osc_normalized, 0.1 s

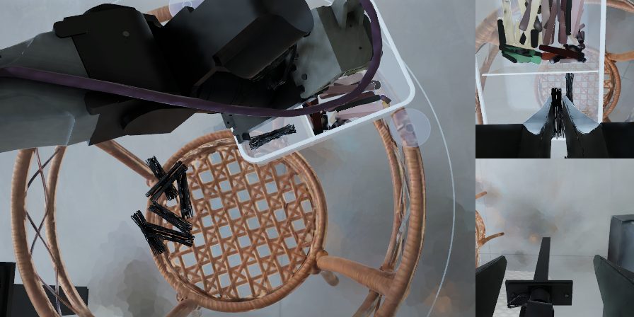R 275 -439 323, 50 0 -87, 2 -100 1, 87. L 209 -13 90, 24 -52 -82, -93 -35 -5, 10. Camera 13 -29 700, 21 9 -97, 2 -100 -9

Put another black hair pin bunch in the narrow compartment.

[0.000, 0.000, 0.000, 0.000, 0.000, 0.000, -1.00, 0.000, 0.000, 0.000, 0.000, 0.000, 0.000, 1.00]
